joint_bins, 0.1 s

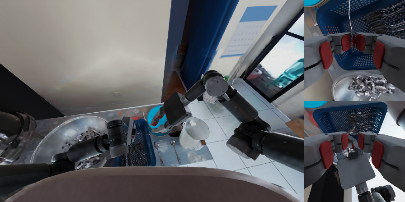R joints -49 100 -137 87 50 -94 -34, 356 -10 340, -12 54 -83, -99 -14 6, 31. L joints -101 -105 164 -91 10 104 21, 381 144 179, 29 0 -96, -95 10 -29, 11. Torso joints 279. Base. Head 0 50. Camera 78 -1 943, 63 0 -77, 0 -100 0

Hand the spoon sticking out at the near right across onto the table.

128 128 128 128 128 128 128 75 128 128 128 128 128 128 128 26 128 128 128 128 128 128
